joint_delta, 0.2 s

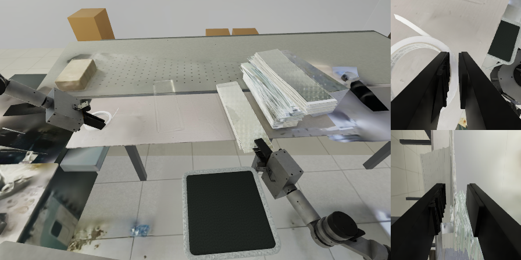R joints 117 -71 -130 -104 -51 41 -7, 559 -146 43, 90 43 0, 0 1 100, 26. L joints 74 27 -78 -103 -87 51 19, 566 433 76, 35 -47 -81, -80 -60 0, 10. Base. Head 8 46. Camera 126 8 549, 69 11 -72, 14 -99 -2

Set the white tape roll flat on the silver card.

R499500500500500500501499 L474500524486523501459490
